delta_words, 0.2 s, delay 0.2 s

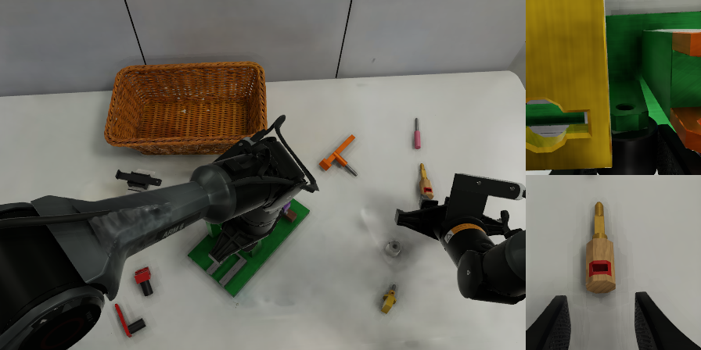R 298 637 332, 8 62 78, 99 0 -11, 35. L -24 608 266, -14 98 12, 65 0 76, 31. Camera 684, 0 85 52, 100 0 0

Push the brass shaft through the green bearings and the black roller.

R right 1 down 15 away 26 tipaway 1 close 1 L close 31
